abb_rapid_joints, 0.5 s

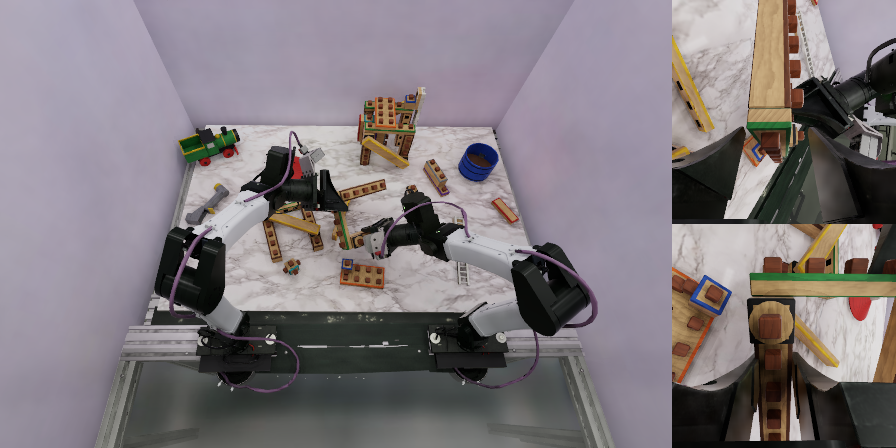R joints 33 81 38 1 -40 -74, 262 -41 103, 14 84 -52, 77 24 59, 31. L joints -22 90 61 -10 46 -26, 312 43 184, 24 -87 -43, -43 -49 75, 66. Camera -161 69 939, 48 -3 -87, -1 -100 2
T_ROB_R: MoveAbsJ [32.6,80.8,38.1,1.3,-39.5,-74.2], vmax, fine, tool0;
T_ROB_R: g_MoveTo 31.3;
T_ROB_L: MoveAbsJ [-21.6,90.0,61.1,-9.6,46.4,-26.2], vmax, fine, tool0;
T_ROB_L: g_MoveTo 65.8;

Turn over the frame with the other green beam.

T_ROB_R: MoveAbsJ [32.6,80.5,37.9,1.3,-39.5,-74.2], vmax, fine, tool0;
T_ROB_R: g_MoveTo 0.0;
T_ROB_L: MoveAbsJ [-21.7,89.9,60.7,-9.6,46.2,-26.1], vmax, fine, tool0;
T_ROB_L: g_MoveTo 65.0;
